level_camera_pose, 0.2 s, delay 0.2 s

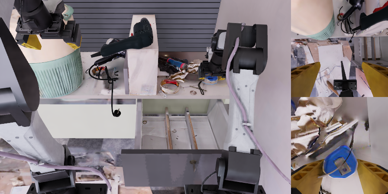R 304 523 811, 5 91 42, 100 -2 -8, 67. L -248 237 535, 2 88 47, 100 -1 -2, 94. Camera 544, 0 62 79, 100 0 0
R576631453505591542600498492067 L438559384502588547600499498094

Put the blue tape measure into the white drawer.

R575614449505590543600498492026
